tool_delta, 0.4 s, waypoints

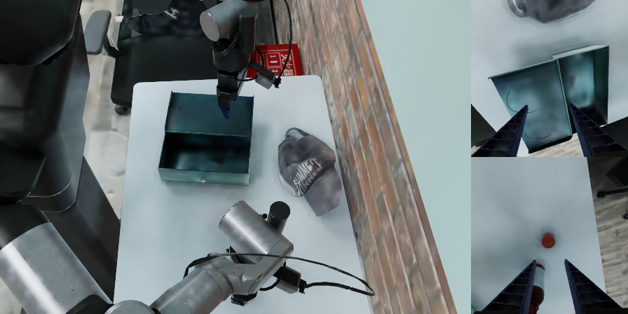R 13 979 282, 0 100 -1, -27 -1 -96, 46. L -15 918 744, 4 99 -12, -27 -11 -96, 69. Camera 1057, 0 84 54, 100 0 0

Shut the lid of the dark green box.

R501498436501501499501 L461416503458507479501
